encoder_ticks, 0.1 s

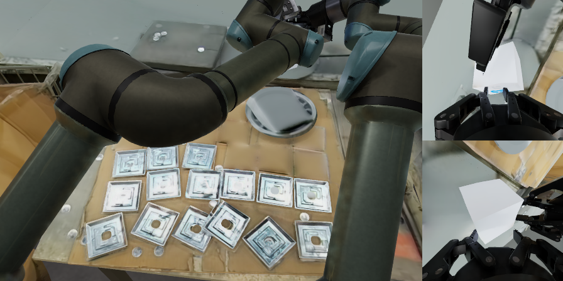R joints 75 -32 50 -131 -41 -15, 945 -213 112, 43 68 -60, -34 73 59, 88. L joints 51 -28 37 -129 -74 -143, 890 -141 101, 54 -8 -84, -80 -35 -48, 41. Camera -6 0 663, 64 3 -77, 2 -100 -2
2898,1687,2622,557,1587,1880,88,2631,1727,2471,582,1205,421,41

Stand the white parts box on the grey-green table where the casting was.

2896,1697,2604,576,1592,1874,88,2632,1713,2501,569,1202,422,41
